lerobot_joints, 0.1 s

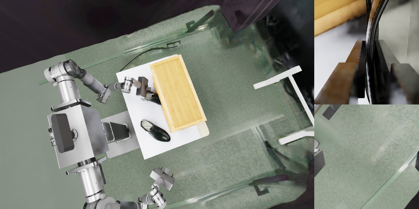R joints 128 -59 -89 -120 42 133 -22, 384 -418 151, 33 0 -94, 62 -75 22, 80. L joints -98 -104 128 -124 13 114 -5, 454 212 85, 37 -17 -91, -43 -90 0, 7. Camera 403 -119 1358, 6 16 -99, 95 -33 1
{"right_j1.pos": 128.0, "right_j2.pos": -58.6, "right_j3.pos": -88.9, "right_j4.pos": -119.8, "right_j5.pos": 42.0, "right_j6.pos": 133.1, "right_j7.pos": -21.8, "right_grip.pos": 100, "left_j1.pos": -98.3, "left_j2.pos": -104.5, "left_j3.pos": 128.2, "left_j4.pos": -123.6, "left_j5.pos": 12.8, "left_j6.pos": 114.3, "left_j7.pos": -5.4, "left_grip.pos": 8}

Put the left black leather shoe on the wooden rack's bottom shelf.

{"right_j1.pos": 127.5, "right_j2.pos": -58.5, "right_j3.pos": -88.7, "right_j4.pos": -120.1, "right_j5.pos": 42.2, "right_j6.pos": 133.0, "right_j7.pos": -21.6, "right_grip.pos": 100, "left_j1.pos": -98.9, "left_j2.pos": -104.0, "left_j3.pos": 133.4, "left_j4.pos": -120.8, "left_j5.pos": 15.7, "left_j6.pos": 113.6, "left_j7.pos": -16.5, "left_grip.pos": 0}
